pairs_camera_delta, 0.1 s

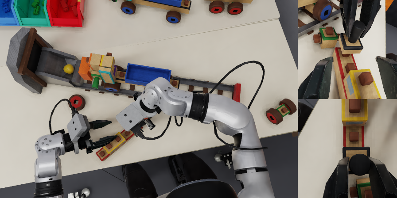R -40 69 736, -38 53 76, -64 -74 20, 18. L -107 87 719, 89 -23 40, 42 76 -50, 43. Camera 822, 0 -23 -97

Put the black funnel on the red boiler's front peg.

R: position x=+1 y=+0 z=+2 rotation rx=+0.4 ry=+0.0 rz=+0.5 grip=-18 | L: position x=-1 y=+0 z=-1 rotation rx=+0.2 ry=+0.0 rz=+0.0 grip=+1
